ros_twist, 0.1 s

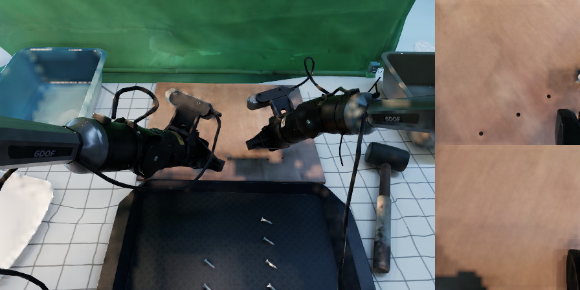R 479 -82 21, 52 22 -83, 40 -91 1, 0. L 401 61 78, 61 -36 -70, -52 -86 -1, 6. Camera 0 47 531, 67 -3 -74, -1 -100 3

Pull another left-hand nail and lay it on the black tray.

right_twist: {linear: {x: 0.000, y: 0.000, z: 0.000}, angular: {x: 0.00, y: 0.00, z: 0.00}}
right_gripper: {position: 0.000}
left_twist: {linear: {x: 0.000, y: 0.000, z: 0.000}, angular: {x: 0.00, y: 0.00, z: 0.00}}
left_gripper: {position: 0.000}
